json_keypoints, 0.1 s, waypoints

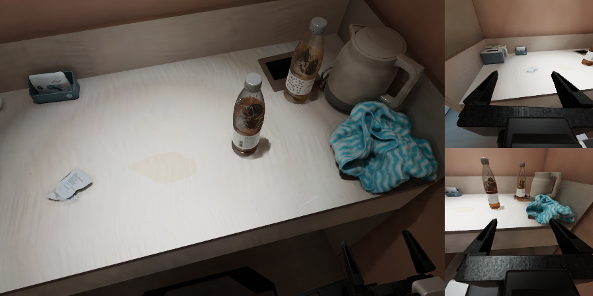R 116 -332 110, 100 -2 2, -2 -100 1, 101. L 133 312 165, 100 -7 2, -7 -100 -3, 101. Camera 29 -45 654, 51 -10 -85, -20 -98 0
{"right": {"points": [-4.3, -329.8, 108.1, 116.6, -271.1, 109.5, 114.7, -392.1, 111.2]}, "left": {"points": [13.5, 319.8, 163.1, 129.2, 251.5, 163.1, 137.2, 372.1, 167.0]}}

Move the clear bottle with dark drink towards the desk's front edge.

{"left": {"points": [56.9, 306.6, 219.4, 162.0, 223.1, 213.0, 186.7, 341.5, 217.3]}}
